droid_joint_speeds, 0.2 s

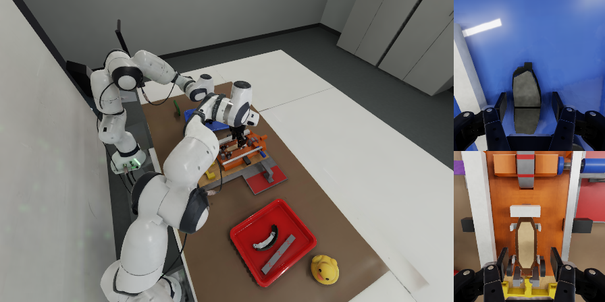R joints 31 31 8 -69 -3 100 36, 564 26 203, -2 2 -100, 5 -100 -2, 57. L joints -21 14 19 -123 -9 138 23, 567 438 12, 0 0 -100, -26 -97 0, 62. Camera 245 -528 951, 26 55 -79, 90 -43 0

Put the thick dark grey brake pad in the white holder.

[0.00, 0.00, 0.00, 0.00, 0.00, 0.00, 0.00, 0.36, 0.00, 0.00, 0.00, 0.00, 0.00, 0.00, 0.00, 0.29]
